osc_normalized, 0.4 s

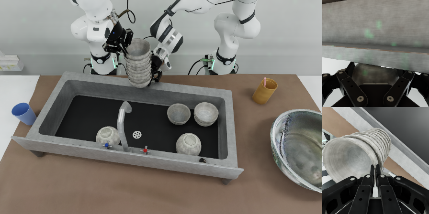R 373 -176 346, -23 23 -94, 44 -84 -31, 6. L 348 -127 135, 87 -48 -10, 48 88 -1, 85. Camera 1046 -44 895, -58 2 -81, 1 100 2

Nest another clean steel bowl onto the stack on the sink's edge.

[0.105, 0.007, 0.137, 0.021, -0.016, 0.024, 0.41, 0.000, 0.000, 0.000, 0.000, 0.000, 0.000, -0.86]
